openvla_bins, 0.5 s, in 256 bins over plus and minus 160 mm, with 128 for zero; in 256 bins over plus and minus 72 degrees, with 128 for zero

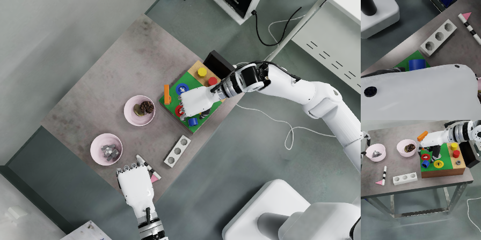R 42 -4 899, -6 65 76, -98 12 -18, 49, tips -40 117 192, -43 181 207, -50 121 152, -70 125 143, -91 131 136. L -123 150 781, -11 -31 94, -20 -93 -32, 25, tips 22 98 202, 22 159 213, 33 118 159, 55 122 155, 77 127 151. Camera 1001, 0 -16 -99

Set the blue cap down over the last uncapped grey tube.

129 135 143 128 128 128 24 128 133 127 127 122 128 128 128 128 128 128 128 128 128 128 128 128 128 128 128 128 75 128 128 128 128 128 128 128 128 128 128 128 128 128 128 128
